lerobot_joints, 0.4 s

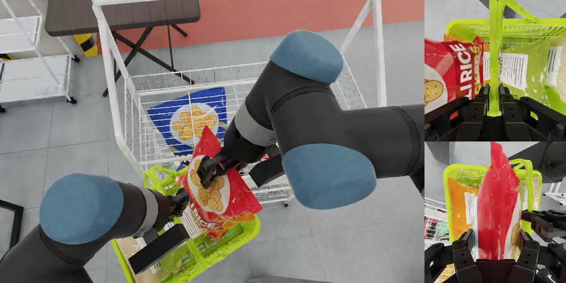R joints -182 -109 120 -91 -70 154, 311 -41 1146, -15 36 -92, -35 85 38, 58. L joints -237 -123 143 -126 -93 98, 264 64 1075, 10 -26 -96, -40 87 -27, 11. Camera 152 1 1651, 42 -7 -91, -15 -99 1
{"right_j1.pos": -182.3, "right_j2.pos": -109.5, "right_j3.pos": 120.4, "right_j4.pos": -91.2, "right_j5.pos": -69.6, "right_j6.pos": 153.5, "right_grip.pos": 68, "left_j1.pos": -236.9, "left_j2.pos": -123.0, "left_j3.pos": 143.1, "left_j4.pos": -125.9, "left_j5.pos": -93.2, "left_j6.pos": 97.9, "left_grip.pos": 13}

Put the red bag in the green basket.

{"right_j1.pos": -181.8, "right_j2.pos": -105.3, "right_j3.pos": 126.9, "right_j4.pos": -101.9, "right_j5.pos": -69.4, "right_j6.pos": 153.9, "right_grip.pos": 68, "left_j1.pos": -236.9, "left_j2.pos": -123.0, "left_j3.pos": 143.1, "left_j4.pos": -125.9, "left_j5.pos": -93.2, "left_j6.pos": 97.9, "left_grip.pos": 0}
